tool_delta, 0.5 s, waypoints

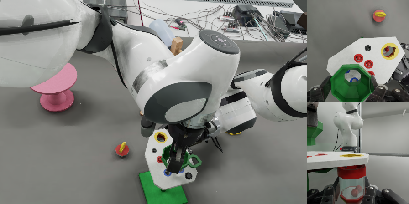R 107 674 397, -88 -3 -48, -48 0 88, 40. L 135 565 307, 0 100 -4, 23 4 97, 68. Camera 787, 11 75 65, 99 -14 0

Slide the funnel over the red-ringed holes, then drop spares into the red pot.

R500500500500500500460 L507477503496503497460
